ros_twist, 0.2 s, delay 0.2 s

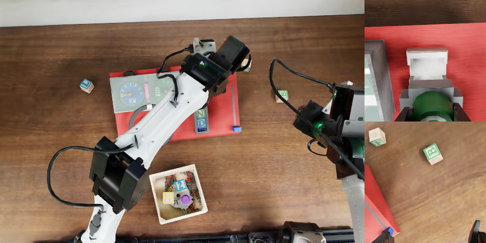R 288 -285 231, 60 -7 -80, -44 -87 -25, 50. L 423 -37 178, 50 6 -86, 8 -100 -2, 26. Camera 34 36 895, 36 -2 -93, -4 -100 1

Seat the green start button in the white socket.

right_twist: {linear: {x: 0.000, y: 0.000, z: 0.000}, angular: {x: 0.00, y: 0.00, z: 0.00}}
right_gripper: {position: 0.050}
left_twist: {linear: {x: 0.001, y: 0.002, z: -0.002}, angular: {x: 0.00, y: 0.00, z: 0.00}}
left_gripper: {position: 0.000}
